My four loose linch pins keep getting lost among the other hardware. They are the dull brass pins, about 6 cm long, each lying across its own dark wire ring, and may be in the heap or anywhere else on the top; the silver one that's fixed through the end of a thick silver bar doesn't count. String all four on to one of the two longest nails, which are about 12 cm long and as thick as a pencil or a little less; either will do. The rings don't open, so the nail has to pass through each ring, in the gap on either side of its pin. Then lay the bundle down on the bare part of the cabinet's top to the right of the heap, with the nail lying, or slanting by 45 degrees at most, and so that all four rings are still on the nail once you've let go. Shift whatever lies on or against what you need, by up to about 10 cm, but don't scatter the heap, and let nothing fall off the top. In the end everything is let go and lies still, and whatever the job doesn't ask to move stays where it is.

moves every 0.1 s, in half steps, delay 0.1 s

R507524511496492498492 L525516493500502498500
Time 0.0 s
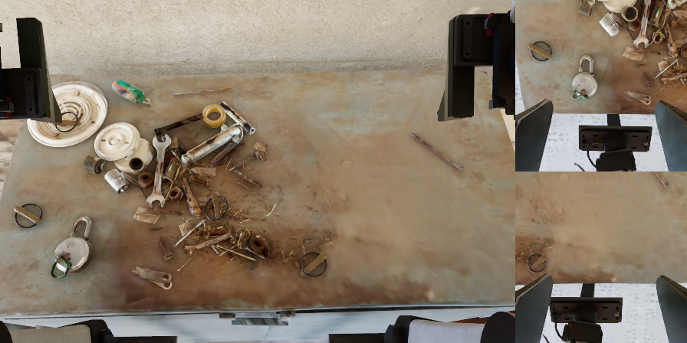C564 R567600317500587548600499501087 L429601317499588548600499504087

R515546525494484497492 L549532486502502496500
R520568534489476495494 L568542480504502496500
R518554534494480497500 L553518484510500497500
R517552540496476498491 L549510488514496498500
R515552543498474498491 L551516492514494498500
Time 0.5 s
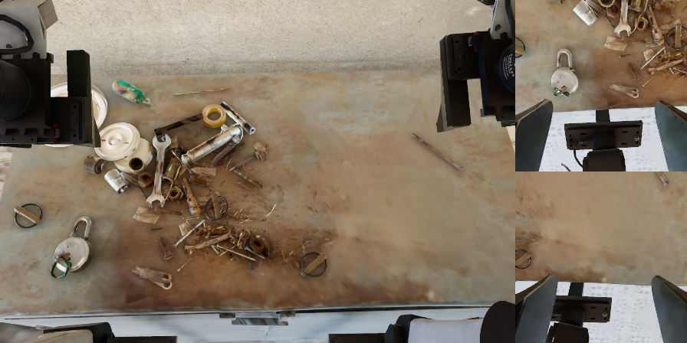C564 R570609320499591542600497508077 L439610314504590544600496499087

R517564546494470499495 L565532487510496497500
R512554539496476500500 L547520491510494497500
R515556541496474500491 L544518493512492497495
R514556539496474500491 L550520494514492496495
R519568542494470499494 L565530487512496497500
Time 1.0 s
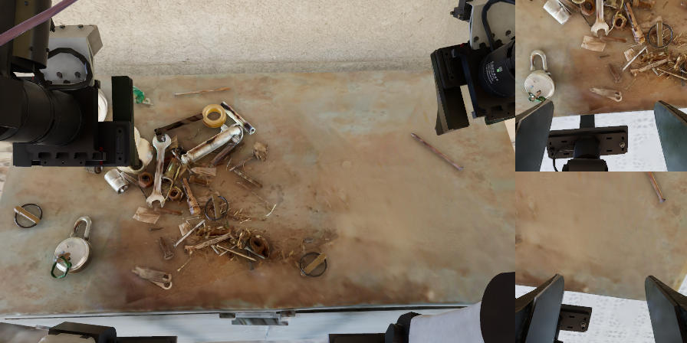C564 R574620326496593537598495521065 L451617310507589545600494497084

R514558535494476501500 L547518493512494497500
R514558535494474501492 L544518497511490495500
R514558537494474501492 L548520499511490495500
R516570538492470501495 L561530491511492495500
R511562529492476501500 L548520495511492495500
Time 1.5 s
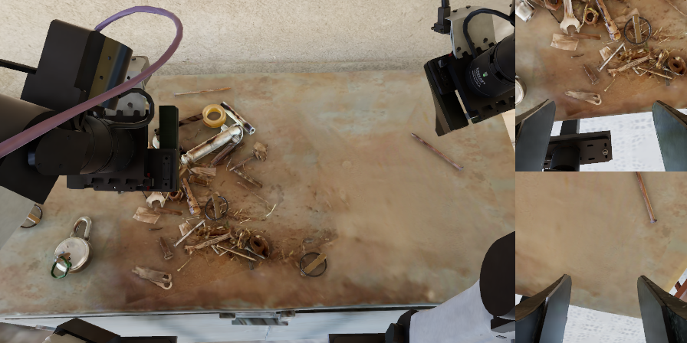C564 R578631333494595531593494535055 L464625307510589545600493493083

R513562529492476501491 L546518497513490494500
R515562530492474501491 L552520498513490492500
R518572536490472501494 L564528493513494492500
R515560528492476501500 L548518497511492493500
R515556530492476501491 L548518501511490493495
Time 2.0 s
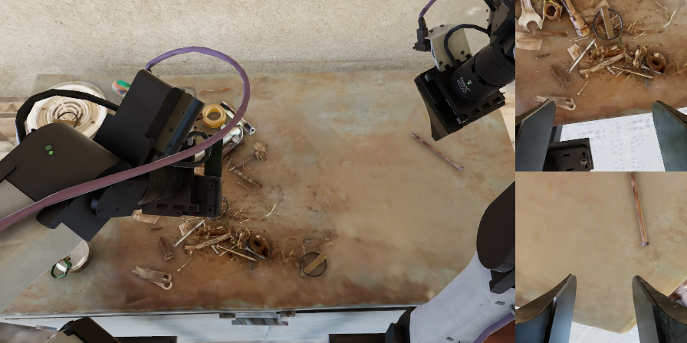C564 R581644339492597522587496548047 L476634302512588546599491490083

R518552534494474499491 L555522502511490493495
R523562540492472499494 L568536494509494493500
R518550534494478499500 L550530500508494495500
R522550532494478499491 L551530502509492495500
R524550534494476497492 L557530504509492493500
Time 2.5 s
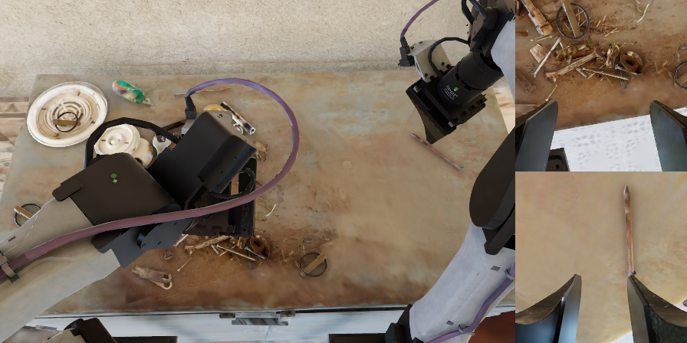C564 R583656344490598514580499560037 L487640299516586548599488489078

R529560539491472495495 L570540496509494493500
R523552528492478497500 L554530500508494495500
R517532512494486497500 L555528502509492493500
R512508503498492496500 L561528503509492491500
R512496503 L570540496509496493500
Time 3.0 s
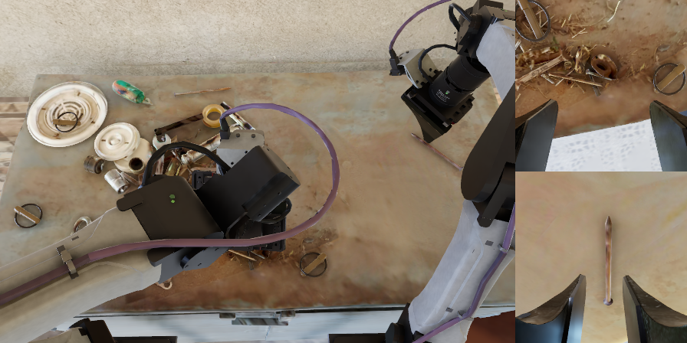C564 R586666350489599510572501569030 L499648296519585549598486487078

R510496501 L554534500508494495500
R510496499 L556530500509494493495
R510496499 L561530501509494491495
R508498499 L568538496509496493500
R506502495 L554534500508496495500
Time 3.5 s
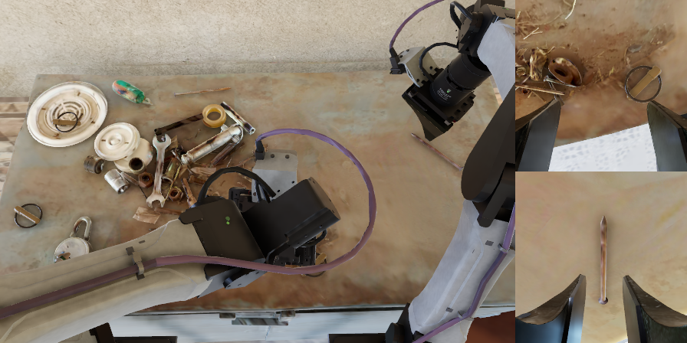C564 R587665351490599512571499570030 L511656293522584549597483485074

R501504494 L549526503508494495500
R499506492 L543518505509494493500
R497506492 L541516503507494493500
R497504492 L539510504507496493500
R497502492 L531508507508494495500
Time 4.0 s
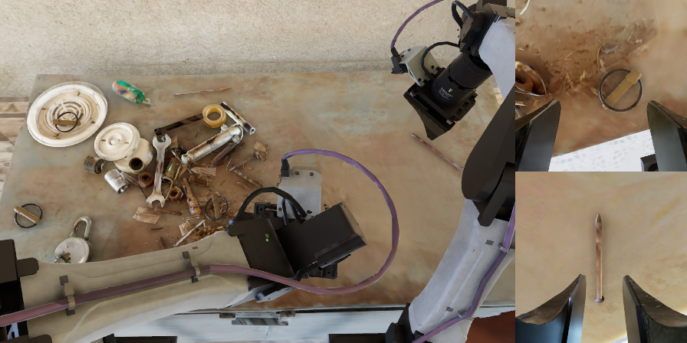C564 R587665351490599512571499570030 L519663291524583550597481484074

R497502492 L527504507508496497500
R497502494 L527500507508496497500
R497502494 L527498509508496495500
R500502496 L527496509508496495500
L529494511508496495500
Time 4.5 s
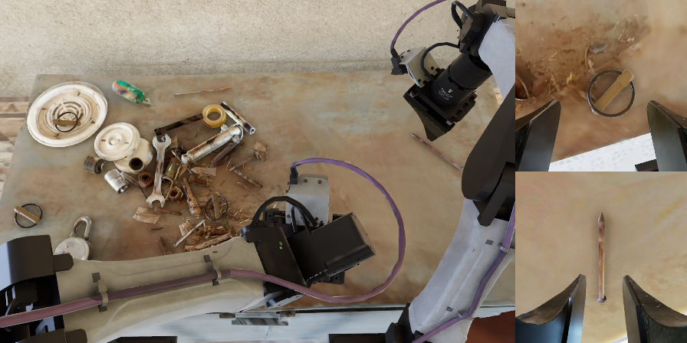C564 R587665351490599510571500570030 L523666290525583550597481484074

L525492511508496495500
L521488512508496495500
L517482512508496495500
L515484512508496495500
L515484512508496497500
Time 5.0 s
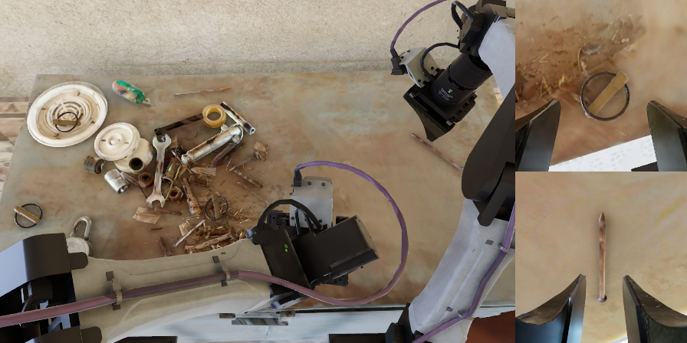C564 R587665351490599510571500570030 L524667290525583550597481484074

L515484512508496497500
L513486511506496497500
L505492508
hold
hold
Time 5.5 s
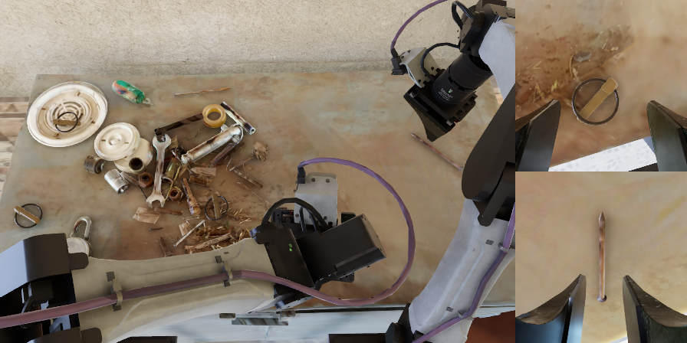C564 R587665350490599510571500570030 L526665291526581553597479485074

hold
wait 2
R518512478498500500495 L501516494501506506500
R532522462498502502495 L505526489501510510500
R541528453 L507532487501514512500
R536510476508502499500 L507522491501512508500
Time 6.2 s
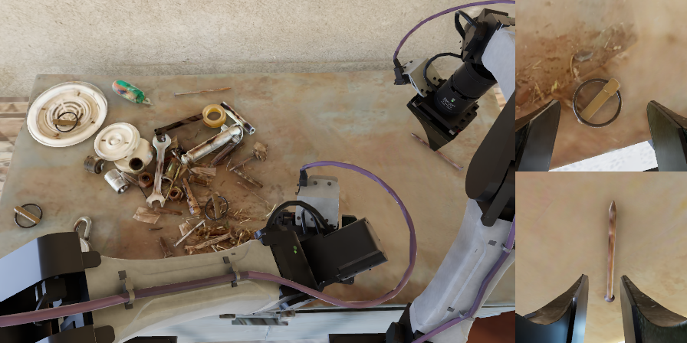C564 R590669344488599504572505569026 L526668290524582552597482484074

R524500501515498494500 L506516497503510506500
R516496516519496494500 L502514502500508504500
R512500519519496494500 L502516500500506504500
R512506517517496494500 L500514500500506504500
R514510515515498494500 L498512500500504504500
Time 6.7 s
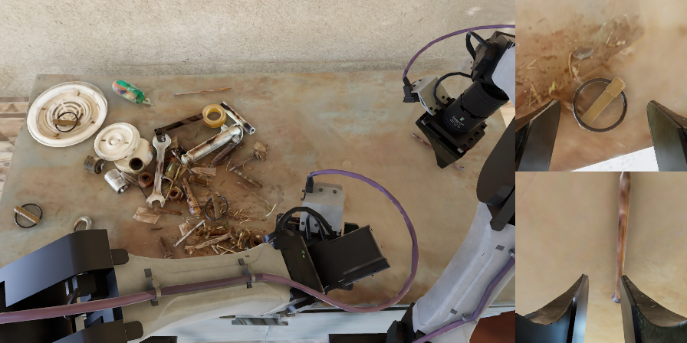C564 R593673339488599503573506568026 L526672289522583551597486481074

R513514513512498497500 L498512498500504504500
R513520511510500497500 L498512498501504506500
R513526507510500497500 L496514498499504506500
R511530505508500497500 L496512498498504504500
R511530505508500499500 L496508498
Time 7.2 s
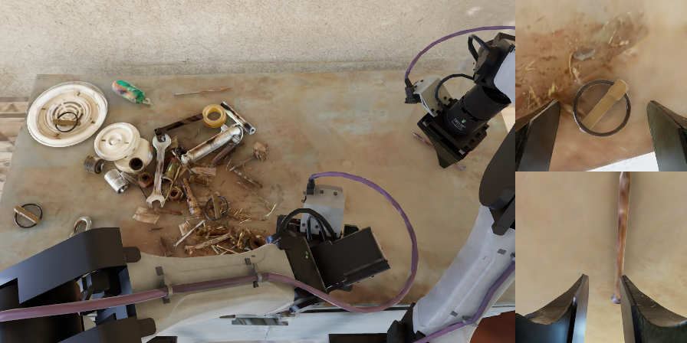C564 R594673340490599507573503569026 L526674289521584551597488481074

R509528505 L496508498
R507528505 L496510498500504504500
R504528504 L496510498500504504500
R502528504 L496508498500504504500
R502528504 L496508498
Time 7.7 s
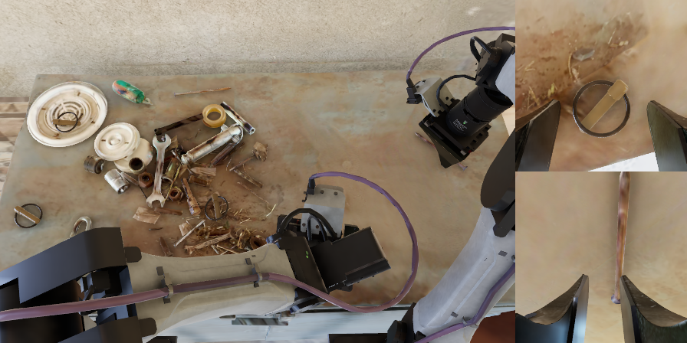C564 R595674340490599508573502568026 L526674289521583551597488481074

R502528504 L496508498
R502528504 L496508498
R502528504 L496508498
R502528504 L494508499
R502528504 L494508499
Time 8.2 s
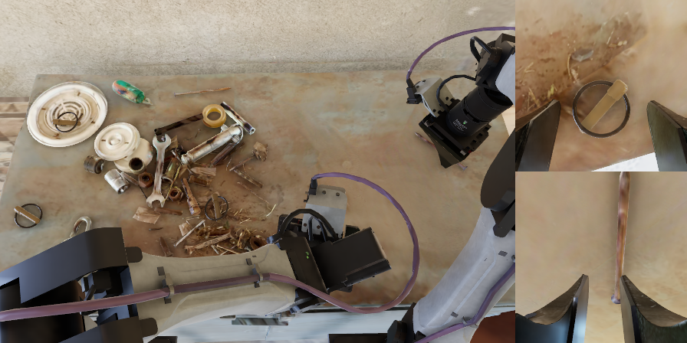C564 R595674340490599508573502568026 L526674289521583551597489479074

R502528504 L496508498
R502528504 L494508499
R500506502 L494508499
R500484500 L494508499
R507486509508498499514 L496508496
R516486520516498496514 L496508496
R517486522516498496509 L496508496
R513488523516498496500 L494508499
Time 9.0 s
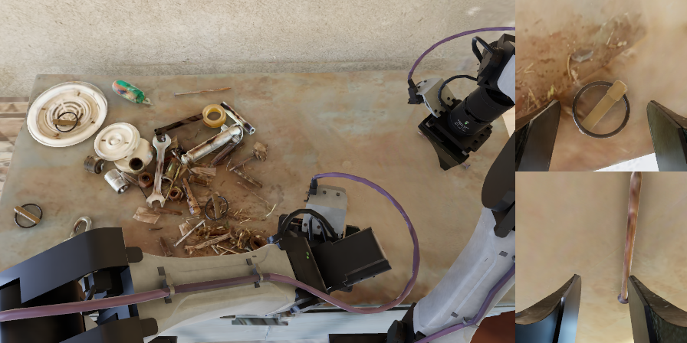C564 R596673340491599508573501568039 L527674290521583551597489479074

R506488521514498496500 L494508499
R502496518510498499500 L494508497
R500502516508498499500 L496508496
R500506514506498499500 L496508496
R499512512504498500500 L494506499
R499518510 L494508497
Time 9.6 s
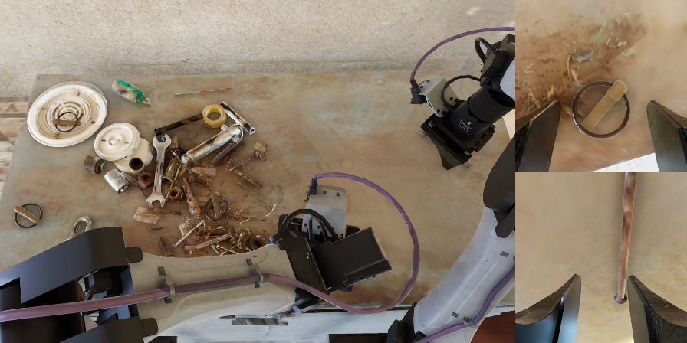C564 R597674340491599509573500569039 L527674290521583551597489479074

R499522510502498502500 L496508496
R499520510 L496508496
R499514512 L494508497
R499510512 L494508499
R499512512 L494508499
R499512512 L496508496
R499512512 L496506496
R499512512 L496508496
R499512512 L494508497
R499512512 L494506497
R499512512 L494508499
R499512512 L494508499
R499512512 L494508497
R499512512 L496508496
R499512512 L496508496
R504508516504500500477 L494508497
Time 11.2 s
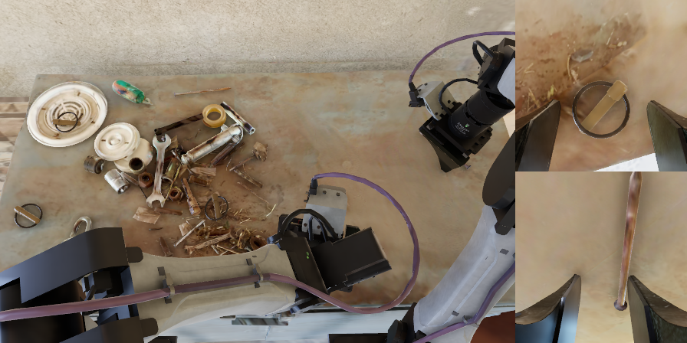C564 R597676340490599508573502569039 L527674290521583551597489479074

R508504521504500500477 L496506496
R506504519504500502469 L494508497498500502460
R504504514502500502483 L494508497498500502460
R499504510502500502493 L496506496496500500471
R497504510502498504495 L497504494496500500483
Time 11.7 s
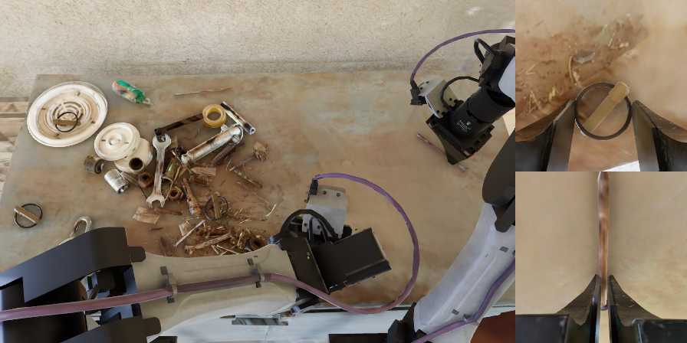C564 R598676341491599509573500569005 L526674290520583552597490478048

R497504510502498504495 L497504494496500500483
R497504510502500504495 L497504494496500500483
R494458503 L489458489498500496490
R493412495 L482412484501500494490
R481388490505496506495 L468398502509502487490
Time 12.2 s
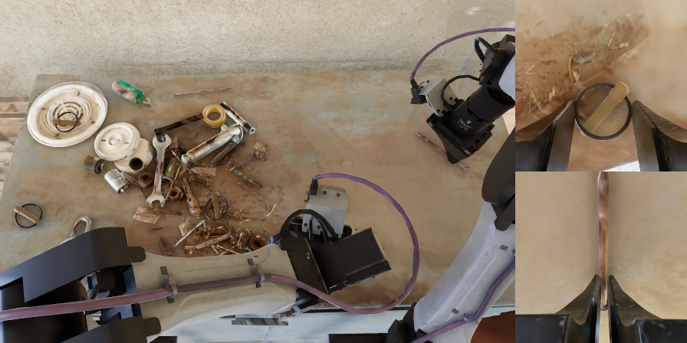C564 R599675341491599508573501569005 L526674290520583551597490478048

R468376487507492507495 L460388525517500474490
R458372481509490509495 L459396545524502467490
R432386485512482515495 L459410561528502467490
R412404490516476518495 L472410570534504462490
R400426491514474521495 L485408566534506458490
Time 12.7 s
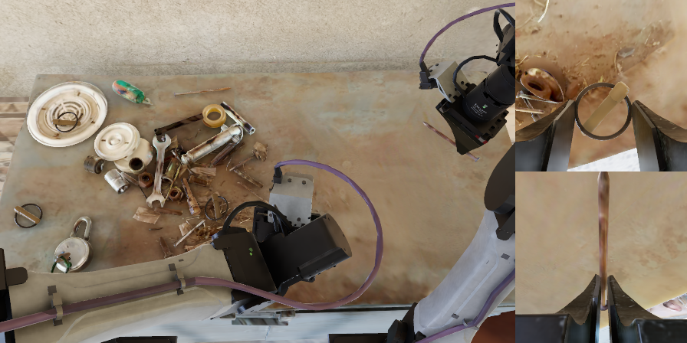C564 R595661339486599507570504571005 L514664293525578557596484479048

R390442492515470525495 L489400568537508456490
R388456486515470526495 L490394572539510453490
R398462485515472526495 L493396567539510455490
R394460488517472526495 L492392569541512453490
R393456496519470528495 L494388569543512453490
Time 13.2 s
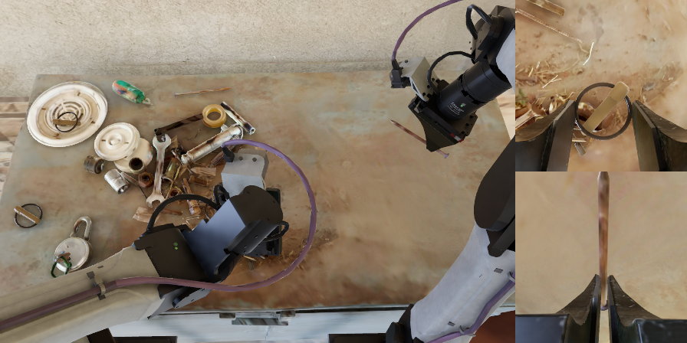C564 R578658338473596507556510582005 L504659304536565566593472477048

R397456495519472526495 L493388567543512455490
R395456496519472528495 L493380567547512452490
R393458494519472528495 L491374567549514450490
R399458495519474528495 L491376563549514454490
R395458496521472528495 L491368563553516454490
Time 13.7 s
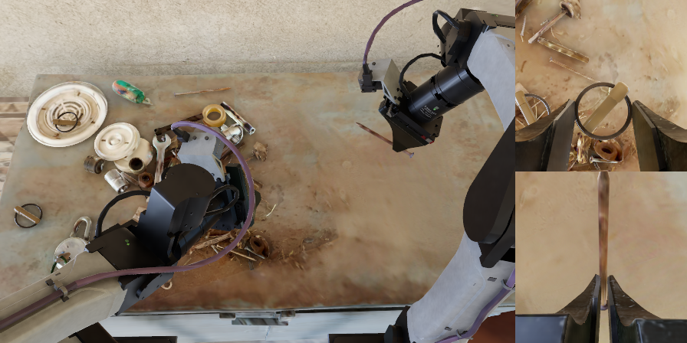C564 R561657338458591504539514591005 L495654315545549574587458474048

R393456498523472530495 L491362563555518454490
R399456499523474530495 L489364560555516456490
R396456502525472529495 L512366555552520460490
R394456504526472531495 L535374546550526464490
R398456503523474530495 L543378541547528469490
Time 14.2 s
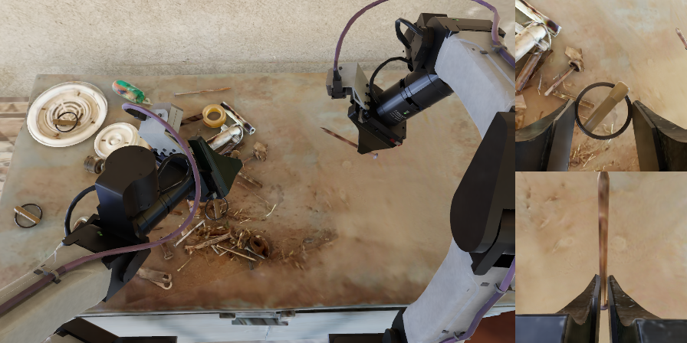C564 R545656336446584499522515596005 L489646326554529579578447466048

R396456502524472532495 L536378532543520473490
R398456501524474534495 L527374525542514477490
R401458501524474532495 L523376522540510479490
R426462500519482526495 L516386520534506482490
R434464501519484524495 L514394519532506484490
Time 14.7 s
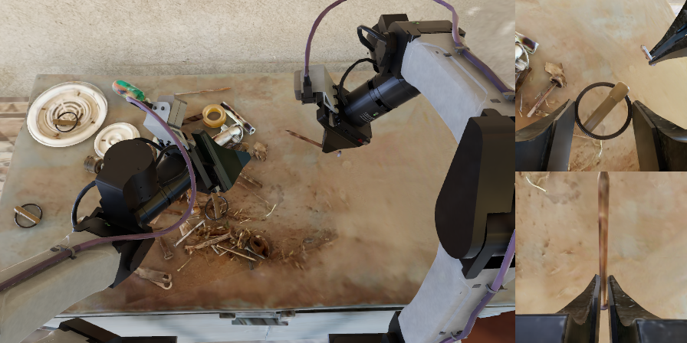C564 R529654336436577494504511599005 L492644328562521576571444457048

R442466500517486522495 L512400519530504485490
R440468501515486523495 L508410515529502487490
R443470498514486521495 L505434508521502492490
R450470500512488521495 L500458502513500494490
R456474501512490519495 L500482502
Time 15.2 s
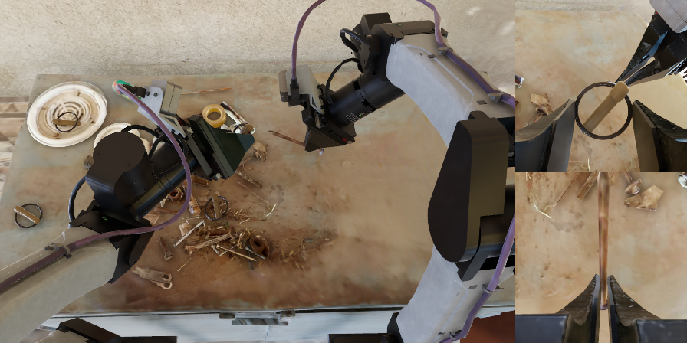C564 R521653336431572492496507600005 L494632331565507576566445449048

R458474501510490517495
R456476501510490517495 L498506500
R456476501510490517495 L498508500
R460478502510492517495 L498508500
R468478504510494515495 L498508500
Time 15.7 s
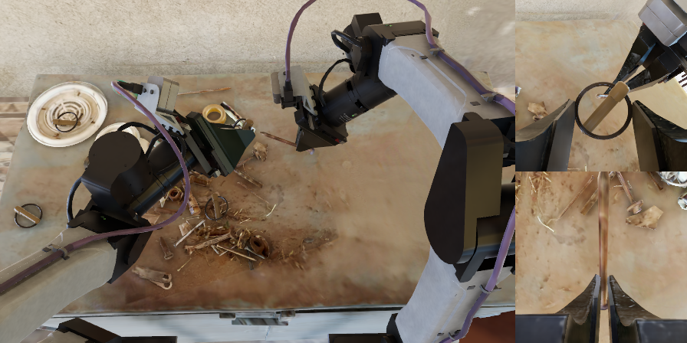C564 R517652335429570491491505600005 L494630331565505576565446448048

R472480505508496513495 L498508500
R476482503507496511495 L498508500
R476482503507496511495 L498508500
R476480503507496511495 L498508500
R480482502507496509495 L498508500
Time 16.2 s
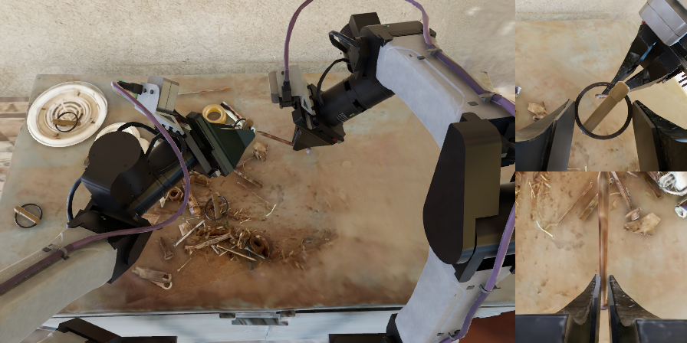C564 R516652335428568491490503599005 L494630331565505576565446448048

R486484502505498508495 L498506500
R494488503505500506495 L498506500
R498490502 L500506500
R500492500 L500506500
R502494498 L500506500
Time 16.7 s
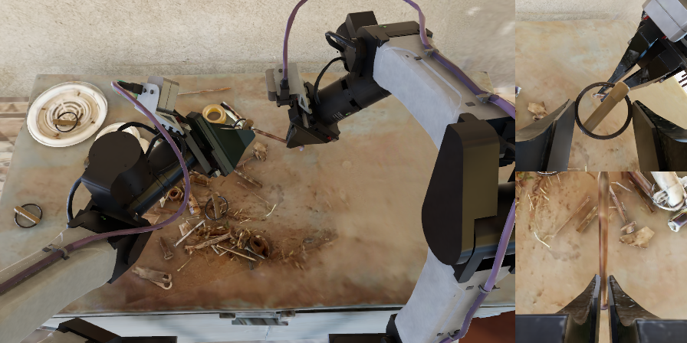C564 R513651336425565491489501599005 L494630331565505576565446448048

R504494498 L500506498
R504494496 L500506498
R502494498 L500506498
R502494498 L500504500
hold
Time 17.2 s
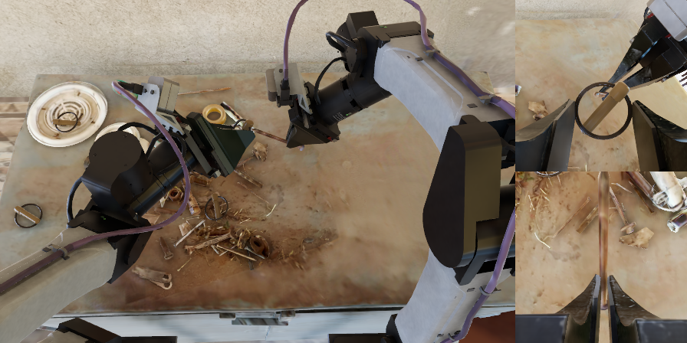C564 R513650336425565491489500599005 L494631331565505576566445448048

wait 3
L511502505498504500490
L523504511496506502490
L523504511496506502490
L517498510
L513492505
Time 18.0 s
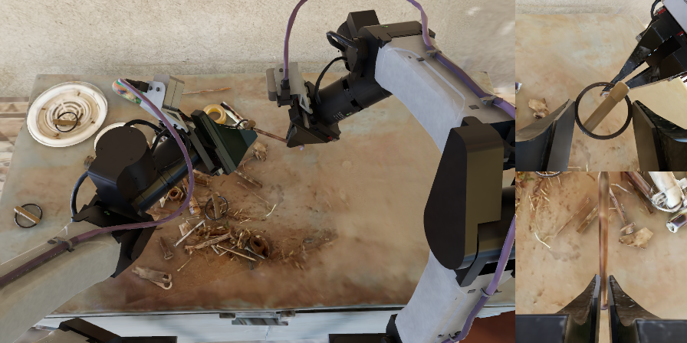C564 R513650336425565492489500599005 L495632332565508575566445449048

L510490503
L521498504500506500490
L529506507498508500490
L527506505498506500490
L517502504
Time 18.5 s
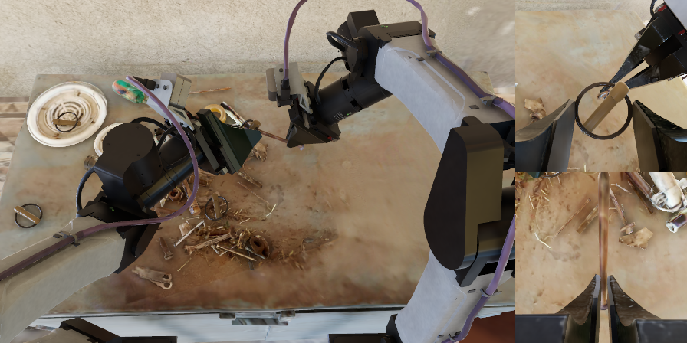C564 R513650336425565492489500599005 L498634333566510574565444449048

L523502506500506500490
L531510509498508502490
L537516508496508502490
L529508505498506500490
L523504506500506500490
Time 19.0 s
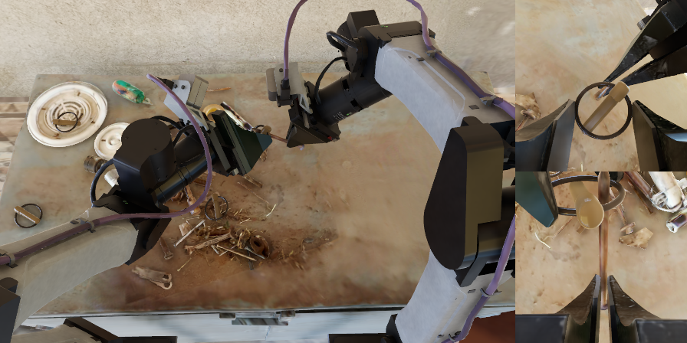C564 R513650336425565492489500599005 L502638333569515571564443449048

L521502508
L523502507500504500490
L523502506500506500490
L521496508
L521500508502504500490
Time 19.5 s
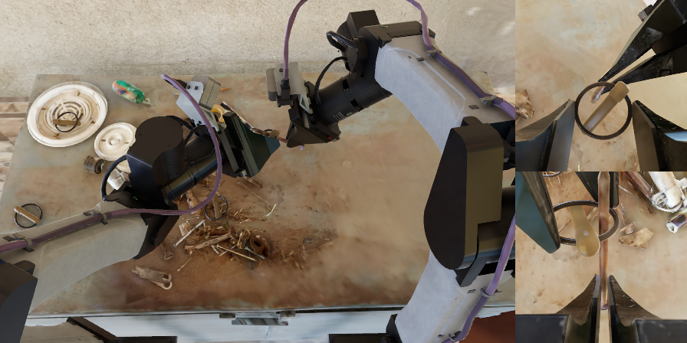C564 R513650336425565492489500599005 L505640333571517569564443449048

L521504506500504500490
L517498506
L511492507
L507492505
L507494505
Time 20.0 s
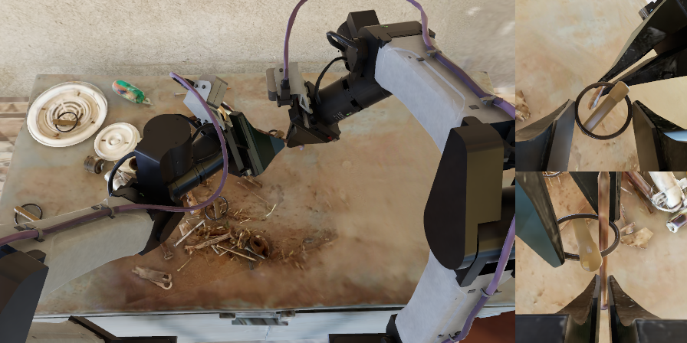C564 R513650335425565492489500599005 L507642333572518567563442448048

L507494505
L507494505
L506494503
L504492502
L502492502
L502492502
L502494502
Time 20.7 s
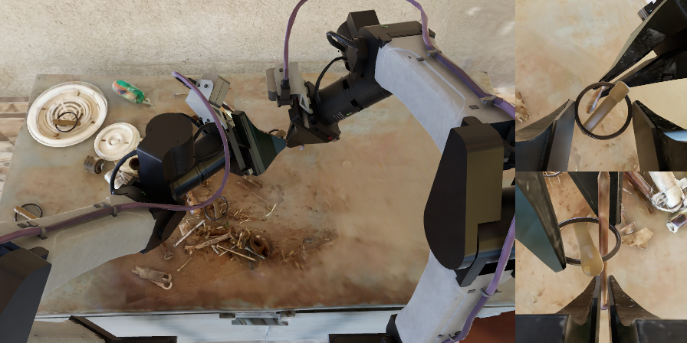C564 R513650335425565492489500599005 L508642334572518567563442448048

L500496502
hold
hold
hold
hold
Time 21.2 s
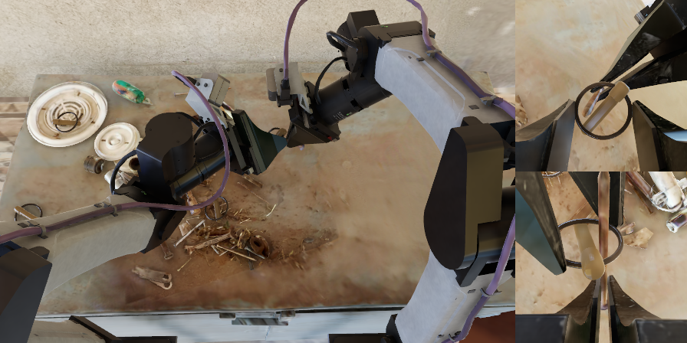C564 R513650335425565492489500599005 L508641334572517567563443447048

hold
L500500500500500500525
L498500500500500500525
L498502500500500500520
L498506498
L500508498
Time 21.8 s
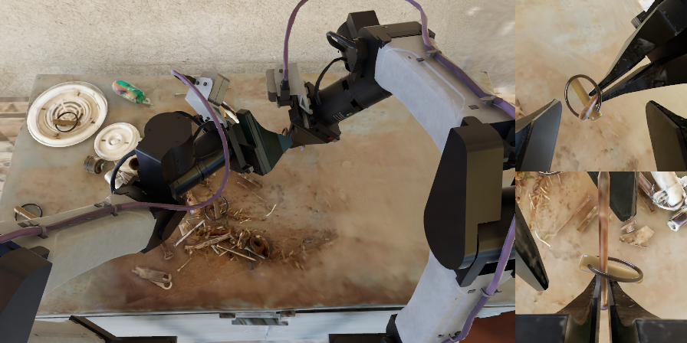C564 R514650335425566492489500599005 L508640334572515567562443446072

L500508498
L498508498
L463478494
L426446490
L411440482491492505500
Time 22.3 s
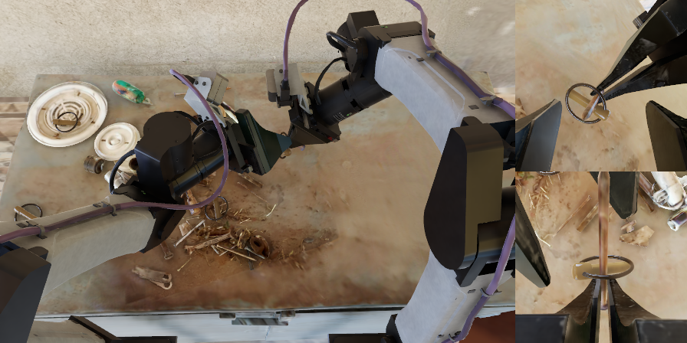C564 R514650335425566492489500599005 L506639335571516568563443448072

L422446468487488506500
L457498461473482511500
L473546461459474515500
L476568466454464517500
L475566471456458517500
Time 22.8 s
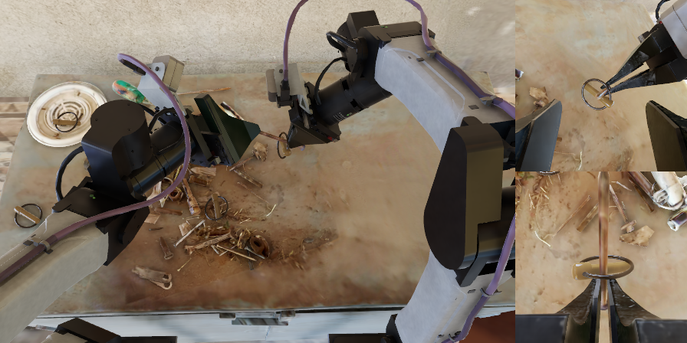C564 R514650335425566492489500599005 L494631332563522575570441459072

L467554478460452517500
L462548480464448516500
L460544480464446516500
L457546479466444518500
L455544479466444518500
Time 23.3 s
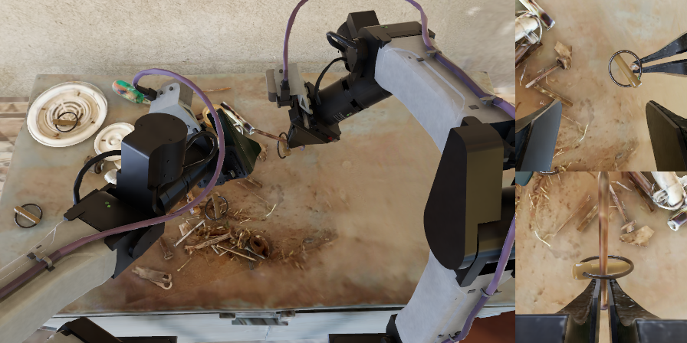C564 R514650335425566492489500599005 L493641327541545579581442491072

L453548477464444518500
L451556475462444520495
L451562471460444521495
L450564467460446523500
L448560466462446522500
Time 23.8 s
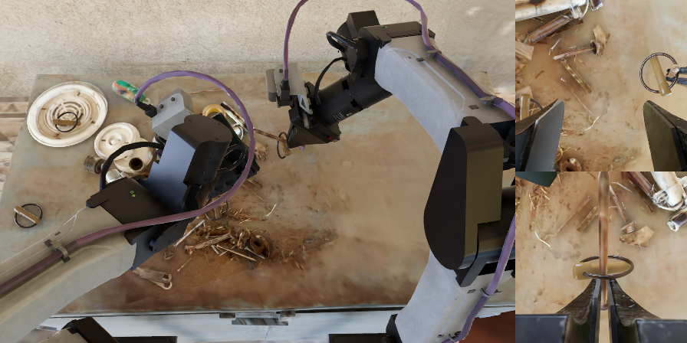C564 R513650335425566491489500599005 L490647325515562577583450525067

L448558464462446522500
L447556460462446524500
L447554458462448524500
L445554454461448527500
L442552452461448527500
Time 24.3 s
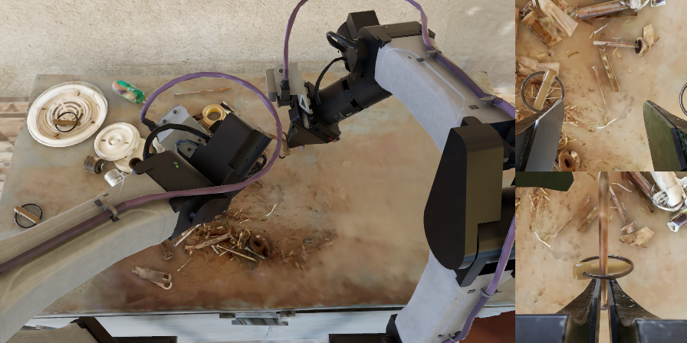C564 R513650335425566491489500599005 L488655322490577563574464556067

L442550448461450529500
L442548452467460528500
L443542456473470527500
L445536462477478525500
L450528469481484524500
